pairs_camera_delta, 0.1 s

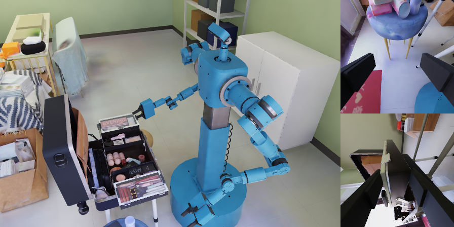R -262 15 1981, -81 44 -38, 12 77 63, 41. L 85 568 1419, -71 67 21, -28 -54 79, 72. Base. Camera 1284, 0 -83 -56

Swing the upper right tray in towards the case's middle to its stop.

R: position x=+2 y=-4 z=-10 rotation rx=+0.1 ry=+0.1 rz=+0.0 grip=-6 | L: position x=+0 y=+0 z=+0 rotation rx=+0.0 ry=+0.1 rz=+0.0
